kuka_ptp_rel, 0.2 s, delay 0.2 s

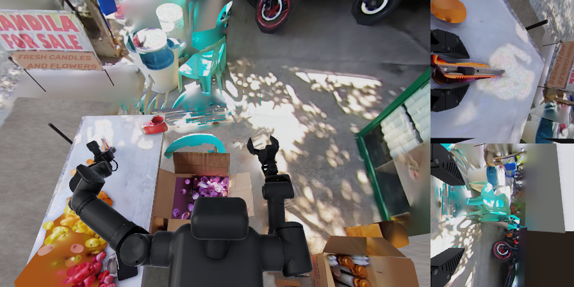R joints 2 -7 -3 -121 -8 36 7, 591 -232 174, 96 14 -24, 15 -99 -1, 108. L joints 82 121 23 -62 145 -9 8, 557 675 19, 58 39 -72, 56 -83 0, 48. Camera -39 3 1198, 49 1 -87, 2 -100 0

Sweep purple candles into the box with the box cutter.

L: PTP_REL {A1 0.01, A2 -0.02, A3 0.01, A4 0.07, A5 0.00, A6 -0.01, A7 -0.06}
L: GRIP(70.3)
